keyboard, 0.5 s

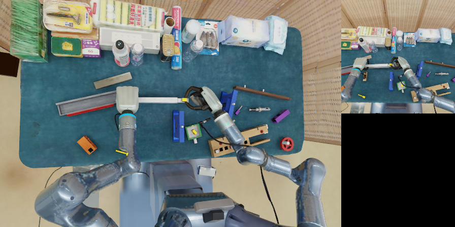R 213 766 86, -97 24 -4, -4 1 100, 13, tips -15 99 109, -35 112 138, -40 78 98, -55 78 85, -68 79 71. L 17 840 88, 27 96 1, 0 -1 100, 20, tips -7 99 113, 12 116 145, 17 79 86, 33 80 75, 51 81 70. Camera 948, 20 98 4, 98 -20 0

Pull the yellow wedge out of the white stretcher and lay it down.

R> d32 f53 w6 x13 L> d38 f50 w10 x20
